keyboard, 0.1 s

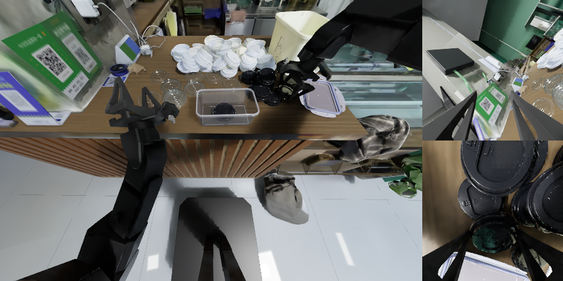R 302 319 413, -18 98 -4, -15 1 99, 86. L -188 181 252, -23 -46 85, 38 77 52, 60. Base. Camera 338, -1 87 50, 100 1 0

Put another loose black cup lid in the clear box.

R> r1 x6
